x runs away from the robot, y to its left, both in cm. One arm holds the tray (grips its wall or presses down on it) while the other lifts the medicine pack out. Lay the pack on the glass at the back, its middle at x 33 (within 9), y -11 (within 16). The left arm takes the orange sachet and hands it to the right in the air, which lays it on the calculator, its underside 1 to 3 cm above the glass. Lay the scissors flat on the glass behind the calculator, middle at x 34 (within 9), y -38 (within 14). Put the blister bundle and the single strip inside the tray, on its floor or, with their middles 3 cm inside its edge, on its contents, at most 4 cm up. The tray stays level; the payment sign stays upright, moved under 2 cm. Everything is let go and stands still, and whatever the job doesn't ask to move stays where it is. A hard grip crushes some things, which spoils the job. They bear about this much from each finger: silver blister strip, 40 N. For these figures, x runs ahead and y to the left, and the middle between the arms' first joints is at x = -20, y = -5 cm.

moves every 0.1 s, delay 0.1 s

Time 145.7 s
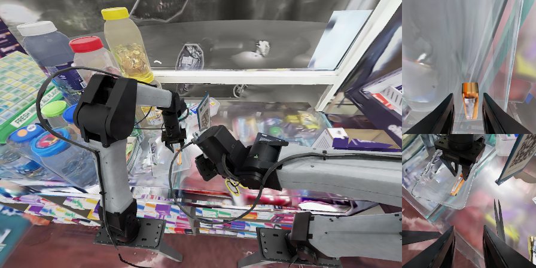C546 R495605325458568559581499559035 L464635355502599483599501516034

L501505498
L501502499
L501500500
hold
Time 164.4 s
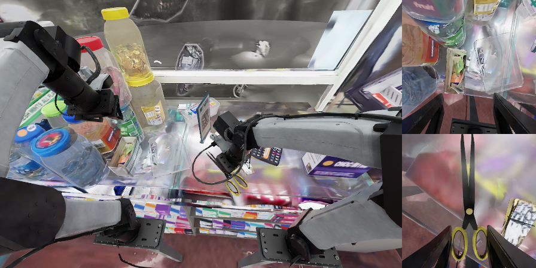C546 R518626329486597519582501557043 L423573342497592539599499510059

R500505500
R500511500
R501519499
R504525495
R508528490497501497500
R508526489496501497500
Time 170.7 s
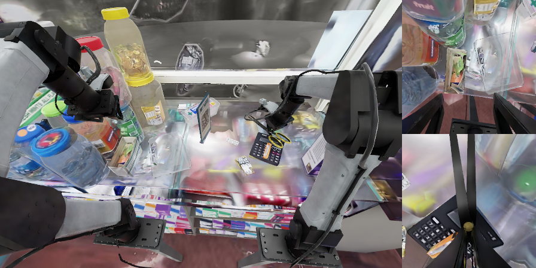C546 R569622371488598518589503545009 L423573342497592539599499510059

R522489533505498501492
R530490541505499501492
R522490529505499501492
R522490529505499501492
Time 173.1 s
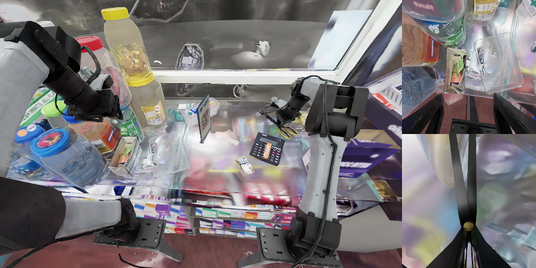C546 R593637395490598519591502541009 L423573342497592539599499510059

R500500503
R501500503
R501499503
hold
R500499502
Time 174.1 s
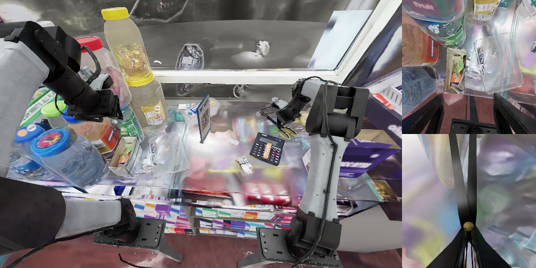C546 R593638396487597520591503542009 L423573342497592539599499510059

R500497502501500499540
R500497502500500499531
R500497501500500499507
R500497501
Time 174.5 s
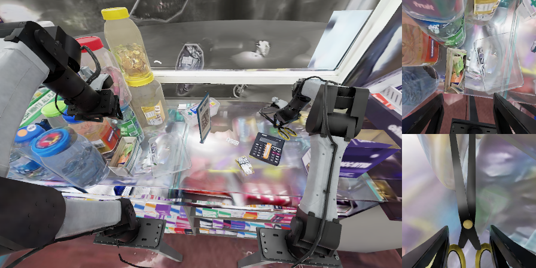C546 R594637396487597521591503542051 L423573342497592539599499510059

hold
hold
hold
R504480508504500498500
R507461516508501497500
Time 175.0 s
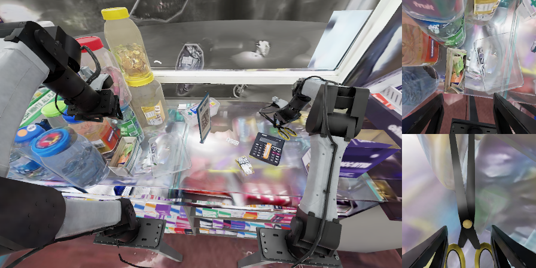C546 R594636396487597521591503542053 L423573342497592539599499510059

R496452504508503498500
R484454486505504499500
R475463471502505500500
R469467470504505500500
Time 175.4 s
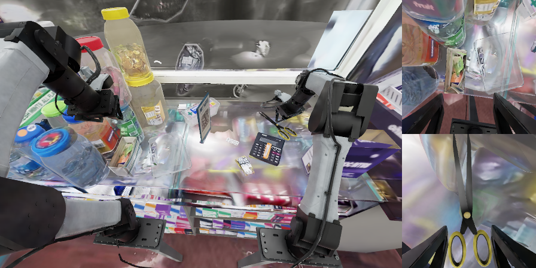C546 R594628396489596525591500540053 L423573342497592539599499510059

R467475468503505500500
R477486475501505500500
R479490474500506500500
R477491471501506500500
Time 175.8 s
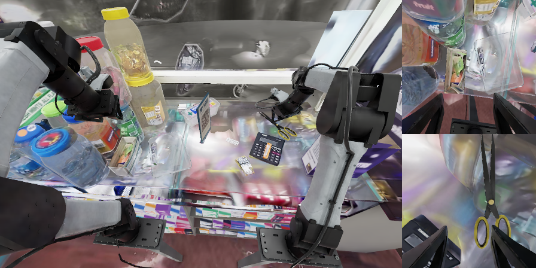C546 R583620387490595528593499538053 L423573342497592539599499510059

R471489465500506501500
R478487476502504500500
R479489476502505500500
R478494471502506500500
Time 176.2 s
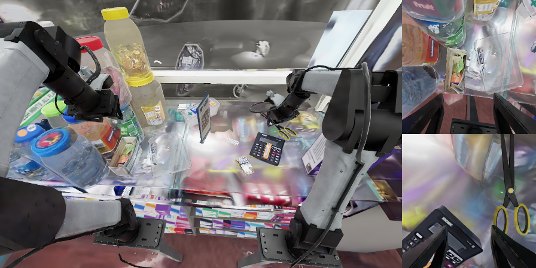C546 R576619380490596528594500535053 L423573342497592539599499510059

R472496464500506500500
R479493474501505500500
R480494475502505500500
R479499471502506500500
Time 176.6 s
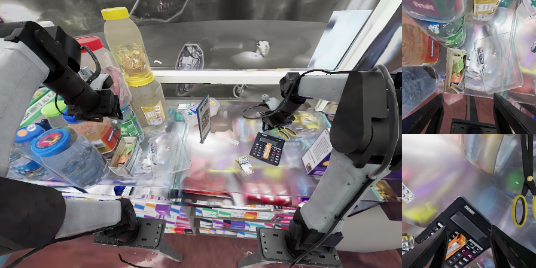C546 R568618371491595529595500532053 L423573342497592539599499510059

R472502463500506501500
R480499474501505501500
R482501475501506501500
R480504472501507500500
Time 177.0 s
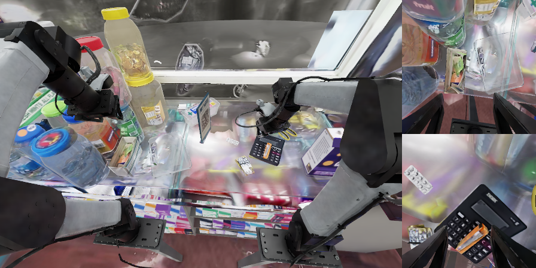C546 R560618363491595529595500530053 L423573342497592539599499510059

R473507463500507500500
R481503474501506500500
R484505475501507500500
R482508472502507500500
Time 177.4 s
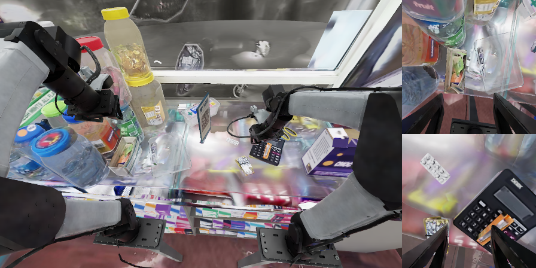C546 R552619355491595530596501527053 L423573342497592539599499510059

R478511466501507500500
R484507474501506500500
R489506479501507500500
R491507481501507500500
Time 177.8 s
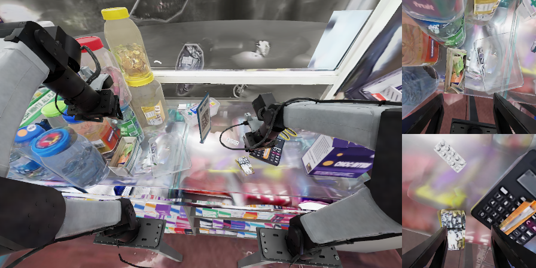C546 R545622347491595530597501525053 L423573342497592539599499510059

R491507480501506500500
R493506483501505500500
R495505485501505500500
R497505487501504500500
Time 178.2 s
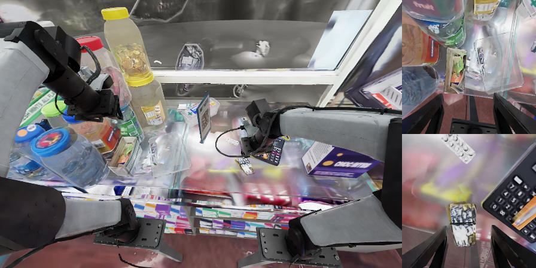C546 R541623343492595530598501522053 L423573342497592539599499510059

R498504488501504499500
R498504488501504499500
R498504489501503499500
R498505489501503499500
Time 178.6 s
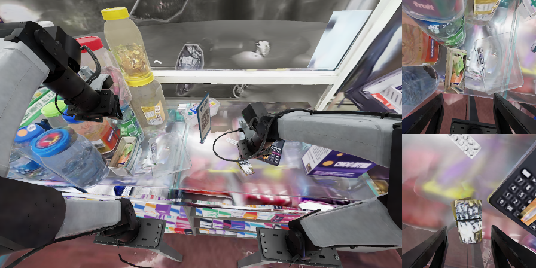C546 R539624340492595530598501520053 L423573342497592539599499510059

R500504491502503499500
R502503492502503500500
R504502494
R504502495
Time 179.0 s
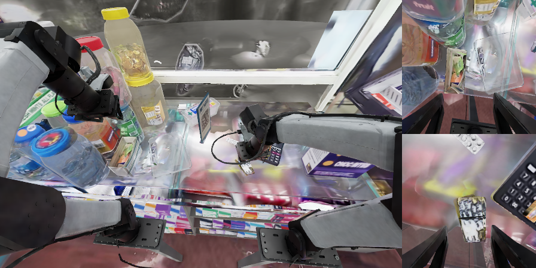C546 R538625339493595531598501519053 L423573342497592539599499510059

R504502495
R504502495
R503501496
R502501498
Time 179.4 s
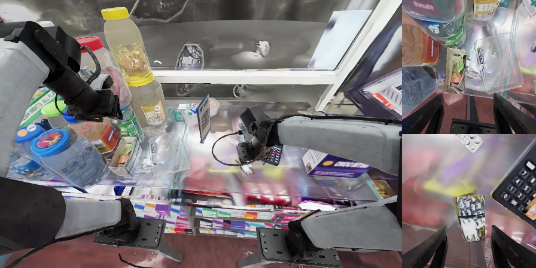C546 R538625338493595532598501518053 L423573342497592539599499510059

hold
hold
hold
hold
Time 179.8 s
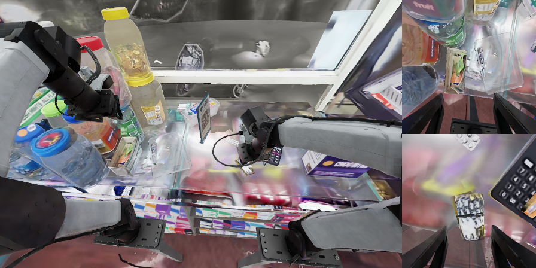C546 R539626337494595532599501517053 L423573342497592539599499510059

R500506500500496500521
R502512500500492500521
R502518499499493499510
R501521498497494499500
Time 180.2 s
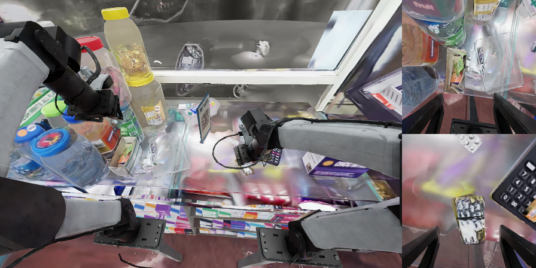C546 R538627338493594534598500520074 L423573342497592539599499510059

R501522498496497500500
R502522496496498500500
R502520496496498500500
R502515496496498500500
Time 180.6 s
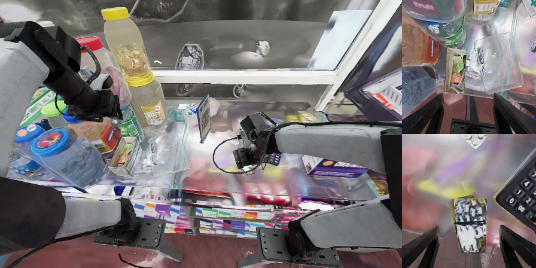C546 R538632338493593535597499523074 L423573342497592539599499510059

R501514497496498500500
R501514497496499500500
R501516497496499500500
R502517496496499500500
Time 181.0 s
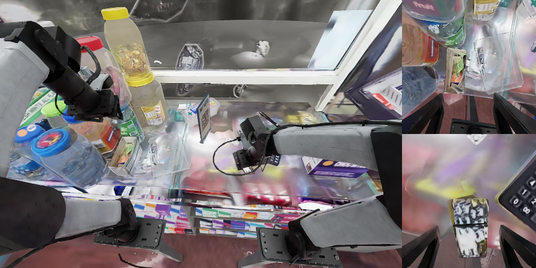C546 R538634338493593535597499523074 L423573342497592539599499510059

R502514496496499500500
R502511496496499500500
R501508498496499501500
R501508498496499501500
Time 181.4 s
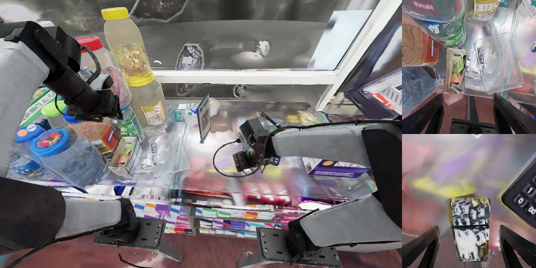C546 R539636338493594534597499523074 L423573342497592539599499510059

R501508498496499501500
R501507498497499501500
R500505499
R499502499
R500502498
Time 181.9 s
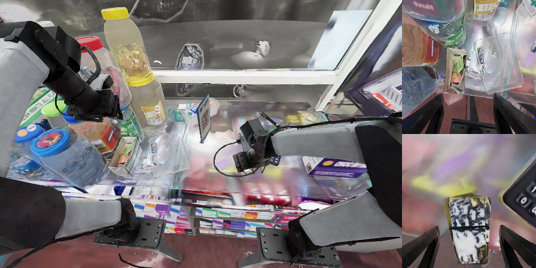C546 R539637338492594533597500523074 L423573342497592539599499510059

hold
hold
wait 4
R500500500500500499493
R500500500500500499493
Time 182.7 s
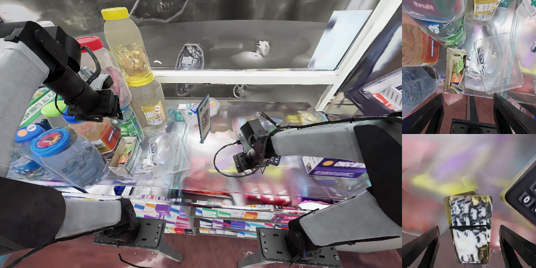C546 R539638337491594532597501524074 L423573342497592539599499510059

R500500501500500499486
R500500501500500500486
R500499501500500500486
R499499501500500500486
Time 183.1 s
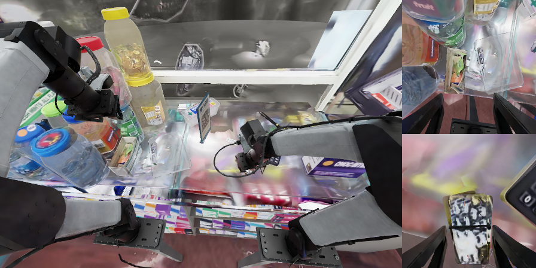C546 R539638337492595531597501524056 L423573342497592539599499510059

R500499501500500500486
R500499501500500500486
R499499501500500500486
R499499501500500500486
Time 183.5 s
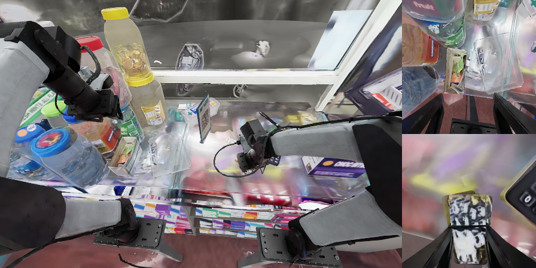C546 R539638337492595531597501524040 L423573342497592539599499510059

R499499501500500500493
R499498501500500500493
R496481510505500502493
R492464518509500503490
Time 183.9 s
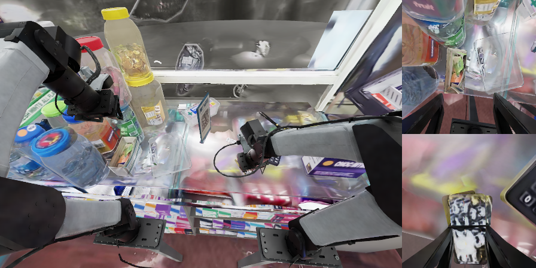C546 R539638337492595531597501524040 L423573342497592539599499510059

R478449516510498503490
R465438512510496504490
R456453506508496503490
R455471505507498503490
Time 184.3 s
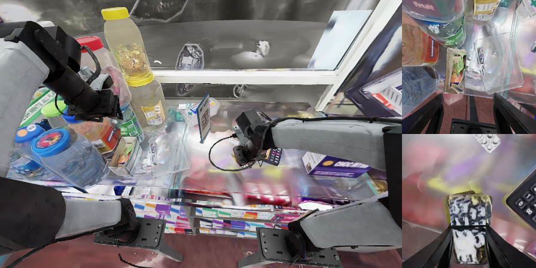C546 R532627338489594532596501529040 L423573342497592539599499510059

R456485502504500501490
R470493502
R470494503502502500490
R467493503503502500490
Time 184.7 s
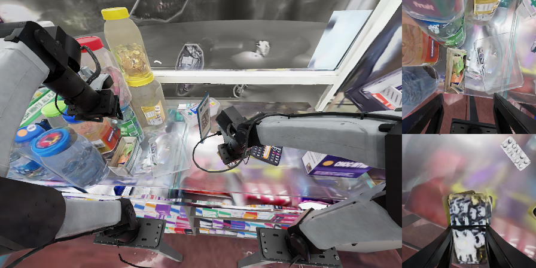C546 R519623337487593533594501534040 L423573342497592539599499510059

R457492503503500501490
R468493503
R469494506502501501490
R465493509502501500490
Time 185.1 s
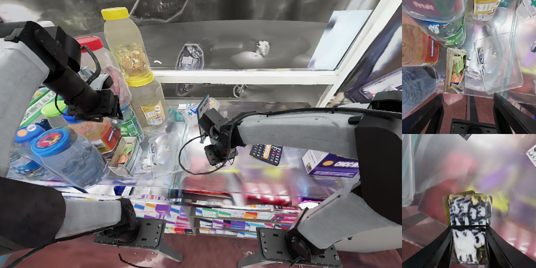C546 R508623337486594532593501537040 L423573342497592539599499510059

R456493510502499500490
R466494508503500501490
R468494512503500501490
R466493516503500501490
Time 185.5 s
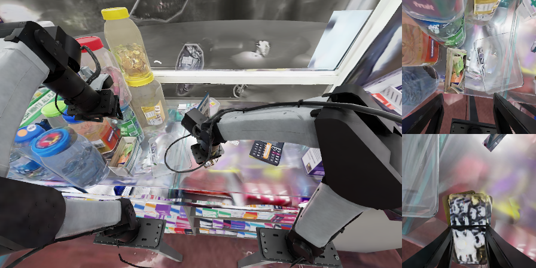C546 R496623338486594531592501539040 L423573342497592539599499510059

R458493520503498501490
R468494514
R469495517502498500490
R468495521
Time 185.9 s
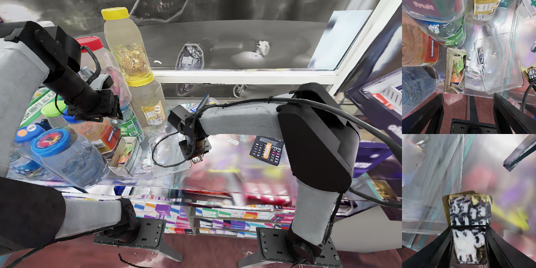C546 R486623343485594531591501542040 L423573342497592539599499510059

R461495527502497501490
R470495519502497501490
R470495520502496501490
R467495522501496501490
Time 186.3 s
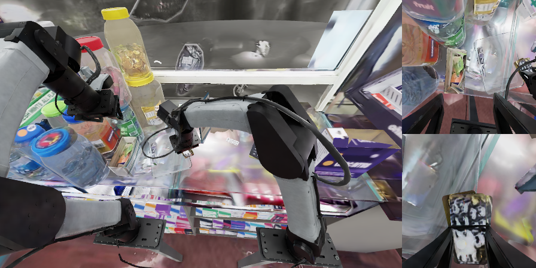C546 R476623350486595529590500543040 L423573342497592539599499510059

R460495527501495501490
R469498518501495501490
R470504518501495502490
R471509517500495501490
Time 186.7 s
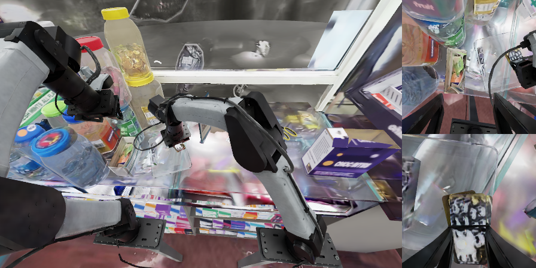C546 R467623358486595529589499546040 L423573342497592539599499510059

R469512518500495501490
R475513514500495501490
R482513508500496502490
R488511504501497502490
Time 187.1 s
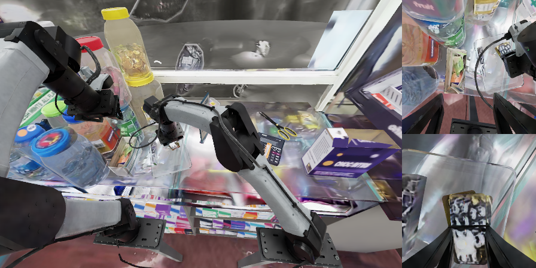C546 R459628364486595528587498549040 L423573342497592539599499510059

R491510502501498502490
R493510502
R495513499
R497517498
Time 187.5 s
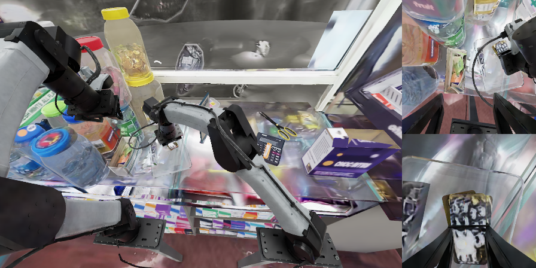C546 R457630365484594529587500549040 L423573342497592539599499510059

R499520496
R499521496
R499520496
R499516496
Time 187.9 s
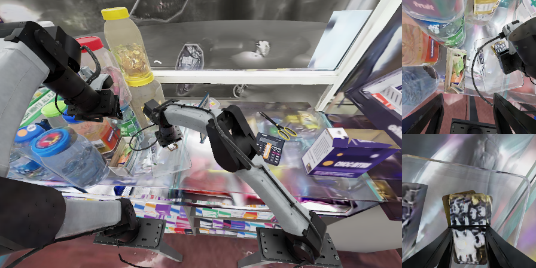C546 R457632366484594529587500549040 L423573342497592539599499510059

R499513496
R499510496
R499510496
R499510496
R499510496
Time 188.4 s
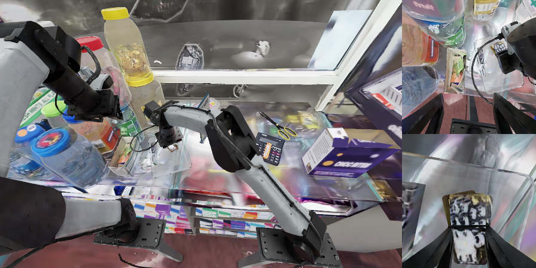C546 R457634366484594529587500549040 L423573342497592539599499510059

R499508496
R499505497
R499503498
hold
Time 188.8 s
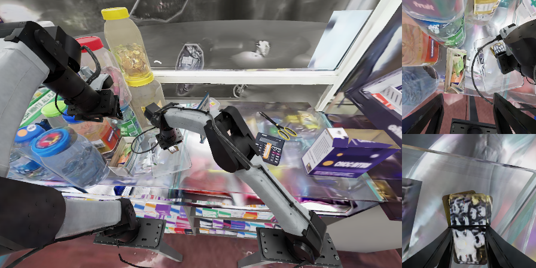C546 R457636365484595528587500550040 L423573342497592539599499510059

hold
hold
hold
R500499500500500500520
R500500500500500500520
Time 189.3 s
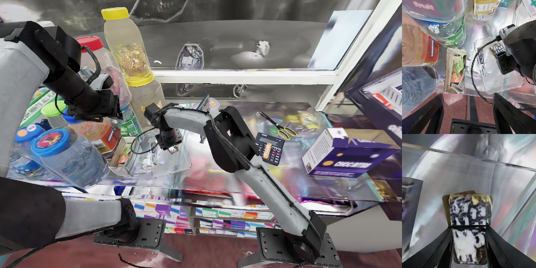C546 R457636365484595528586500550042 L423573342497592539599499510059

R500500500500500500513
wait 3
R493480505503499503500
R486460511505499506500
R497448499504496505500
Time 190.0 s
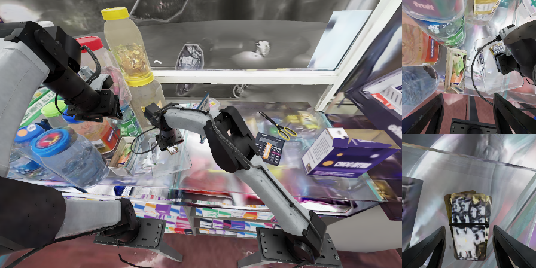C546 R457635365484595528586500551058 L423573342497592539599499510059

R509444486503493504500
R522455472501493501500
R523454469502493503500
R522458469503493504500
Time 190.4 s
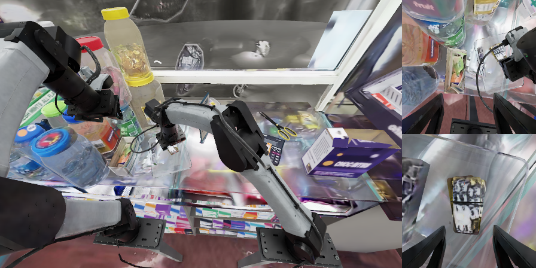C546 R461628359484595525583499555058 L423573342497592539599499510059

R516466478502495504500
R518472479502495503500
R521474477501495503500
R527473471501495502500
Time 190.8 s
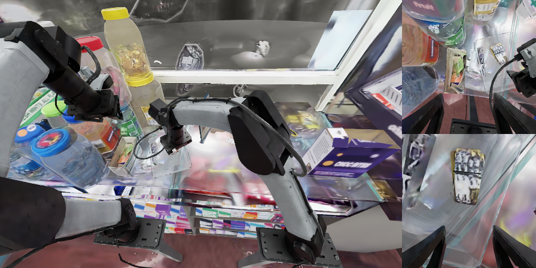C546 R467624352483596524581499559058 L423573342497592539599499510059

R516470480502496504500
R518471482503495504500
R524475481502495503500
R532477477501494501500
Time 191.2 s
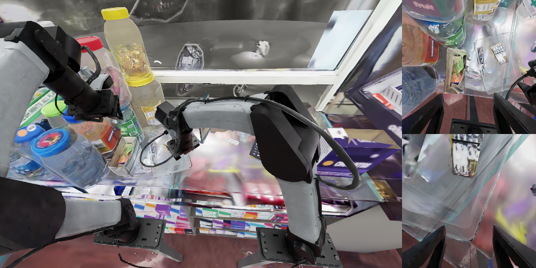C546 R476622342484597521577499564058 L423573342497592539599499510059

R522476486502496503500
R524477490502496503500
R531481491501495502500
R540483490501495502500
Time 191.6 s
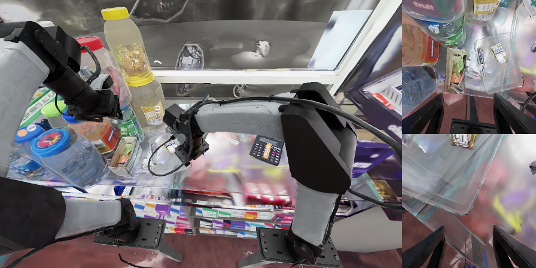C546 R485621335485597518573499568058 L423573342497592539599499510059

R530482496502496503500
R529484505502496503500
R532488512501495502500
R541491516500494501500
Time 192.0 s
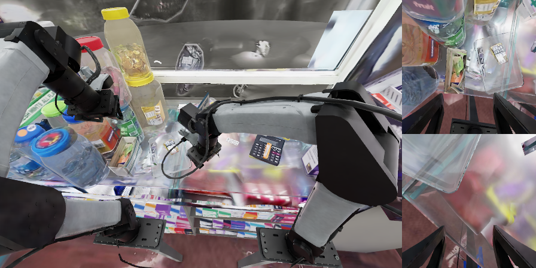C546 R496620333485598515570500571058 L423573342497592539599499510059

R529489512501494502500
R525489514501493502500
R526491519501493501500
R532493526500493500500
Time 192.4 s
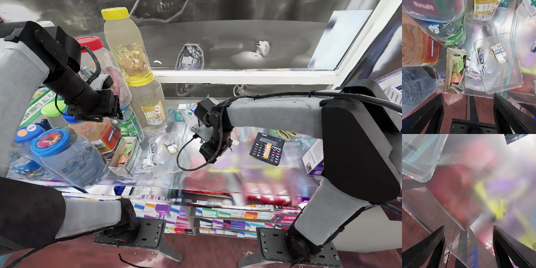C546 R506621338485598513567500574058 L423573342497592539599499510059

R523493521501494501500
R518495526501493501500
R516495532501493501500
R521496540500493500500
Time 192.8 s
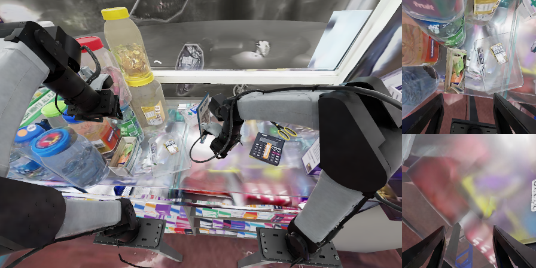C546 R514622343486599510564501577058 L423573342497592539599499510059

R516494531501494501500
R514494532502493501500
R514494535501493501500
R517496541501494501500
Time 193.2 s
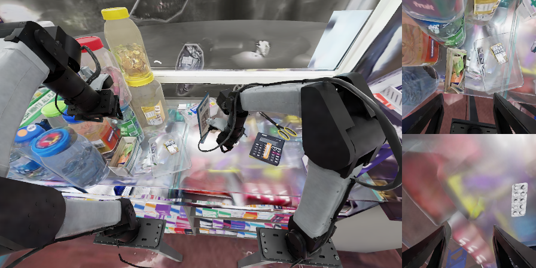C546 R521624353488599507559502580058 L423573342497592539599499510059

R514496533502495501500
R512494529502495501500
R509492525502495501500
R510492526502496501500
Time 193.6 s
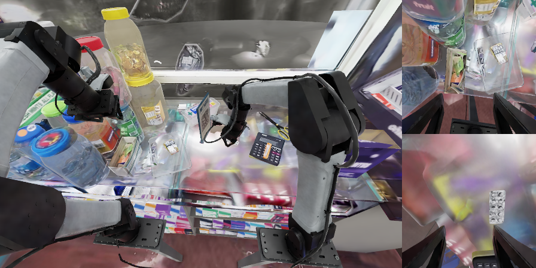C546 R525627363489599505555502583058 L423573342497592539599499510059

R510493523502497501500
R508492520
R507492517
R506491516502499502500
